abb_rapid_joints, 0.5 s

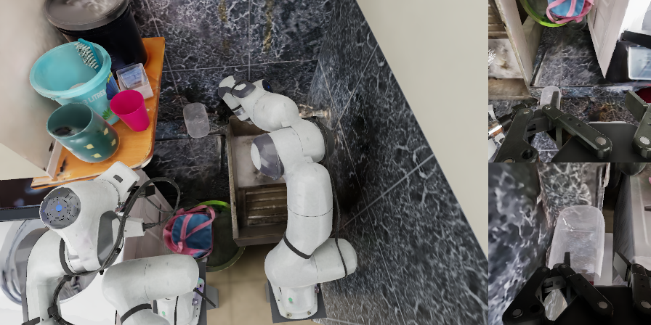R joints 4 38 10 -96 59 144 -121, 716 39 324, 25 65 -72, -97 16 -19, 62. L joints 2 -89 9 -167 9 106 2, 243 275 586, 46 1 -89, -1 100 1, 88. Camera -83 -37 1313, 47 -3 -88, -9 -100 -1
T_ROB_R: MoveAbsJ [4.4,38.0,10.2,-96.2,59.1,143.8,-121.3], vmax, fine, tool0;
T_ROB_R: g_MoveTo 62.3;
T_ROB_L: MoveAbsJ [1.8,-88.6,9.4,-166.7,9.0,105.7,2.5], vmax, fine, tool0;
T_ROB_L: g_MoveTo 88.4;

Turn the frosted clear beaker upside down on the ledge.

T_ROB_R: MoveAbsJ [2.2,44.5,11.5,-90.4,61.3,140.6,-122.8], vmax, fine, tool0;
T_ROB_R: g_MoveTo 62.1;
